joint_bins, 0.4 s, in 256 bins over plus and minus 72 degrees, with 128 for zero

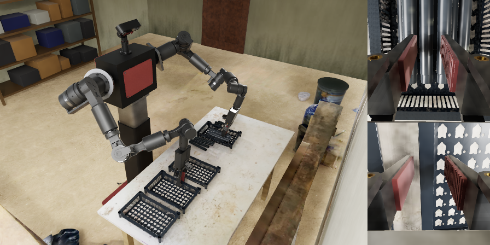R joints -49 74 67 -85 38 110 49, 442 -203 31, 0 -12 -99, 2 -99 12, 35. L joints 33 72 -55 -66 -64 106 126, 448 295 54, -26 -2 -97, -5 100 -1, 27. Camera 1064 -1096 1165, -46 68 -56, 83 56 0

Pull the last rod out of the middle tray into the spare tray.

136 125 134 120 135 144 131 108 119 124 123 120 121 142 120 80
